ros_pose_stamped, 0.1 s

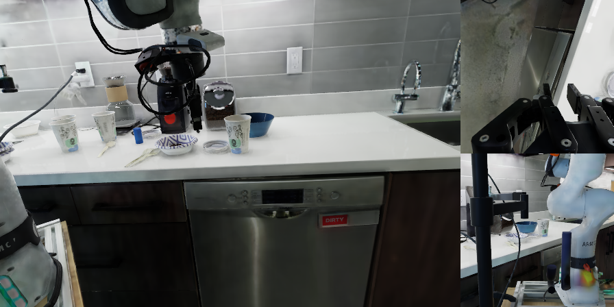R 425 29 158, 11 12 -99, 40 90 15, 28. Camera 132 -555 314, 52 78 -35, 82 -57 -7
pose: {position: {x: 0.4252, y: 0.0292, z: 0.1579}, orientation: {x: 0.208, y: 0.975, z: 0.070, w: 0.042}}
gripper: {position: 0.0279}

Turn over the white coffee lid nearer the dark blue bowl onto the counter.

pose: {position: {x: 0.4862, y: 0.0928, z: 0.1353}, orientation: {x: 0.288, y: 0.946, z: 0.132, w: 0.063}}
gripper: {position: 0.0276}
